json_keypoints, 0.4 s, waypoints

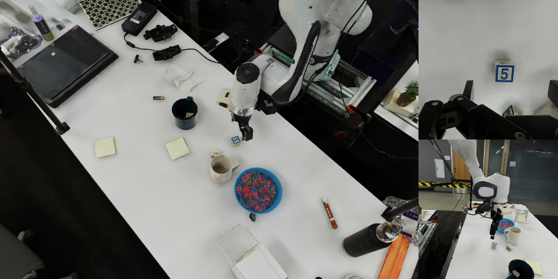R 477 -32 102, -1 0 -100, 44 90 -1, 88. Camera 1008 279 1188, -35 -30 -89, -66 75 0
{"arm": {"points": [478.5, -31.7, 221.5, 453.8, -80.5, 101.9, 500.8, 16.5, 101.1]}}

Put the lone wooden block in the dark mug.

{"arm": {"points": [482.9, -32.1, 205.9, 458.1, -79.7, 85.8, 507.1, 16.3, 86.0]}}
